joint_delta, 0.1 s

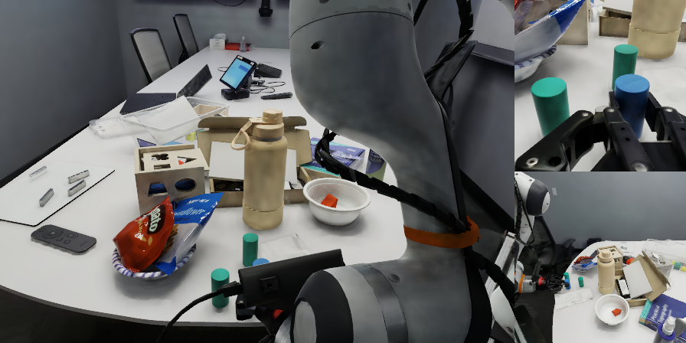R joints 24 47 37 -139 -100 80 -5, 363 219 41, 84 -47 -26, -49 -87 0, 29. Camera 71 569 457, 60 -67 -44, -73 -68 3

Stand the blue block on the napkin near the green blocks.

R500500500500500500500518
